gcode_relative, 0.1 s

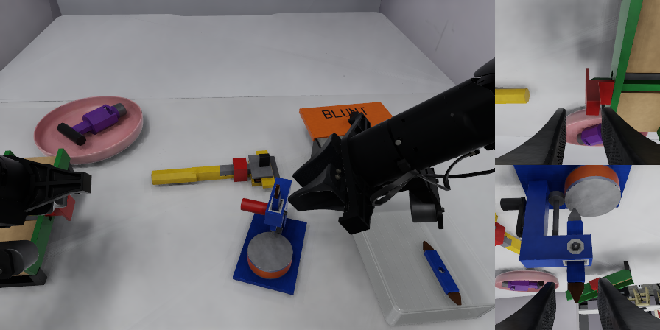R 269 -97 140, 22 68 -70, -95 31 0, 31. L 289 219 114, 56 -2 -83, -2 100 -3, 26. Camera -2 -16 427, 74 -4 -67, -5 -100 0

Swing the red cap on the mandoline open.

T1 G91 G1 X0.0 Y0.0 Z0.0 A0.0 B0.0 C0.0 S31.6
T2 G91 G1 X0.0 Y0.0 Z0.0 A0.0 B-0.1 C-0.1 S25.1
